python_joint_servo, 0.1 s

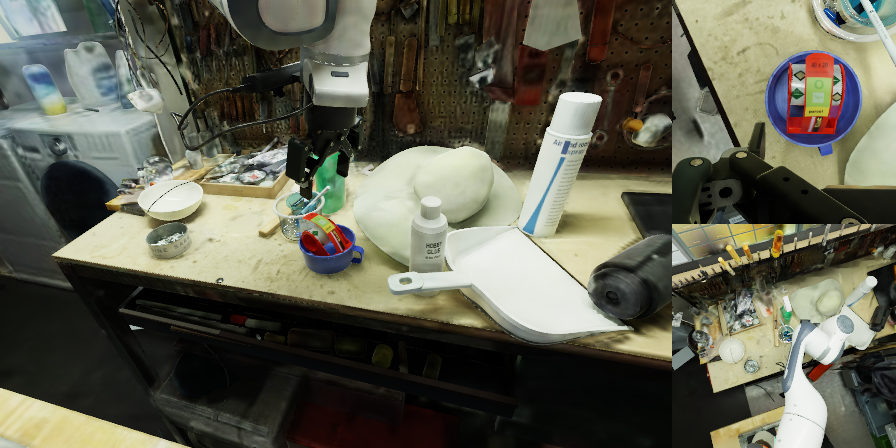R joints -52 20 7 -98 9 113 63, 469 -417 160, 8 19 -98, 92 -40 0, 88. Camera -13 -599 425, 79 27 -55, 28 -96 -8
arm.servo_j([-0.899, 0.357, 0.122, -1.714, 0.152, 1.980, 1.101])
arm.gripper.move(0.088)

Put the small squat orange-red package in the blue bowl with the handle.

arm.servo_j([-0.898, 0.364, 0.122, -1.708, 0.149, 1.979, 1.103])
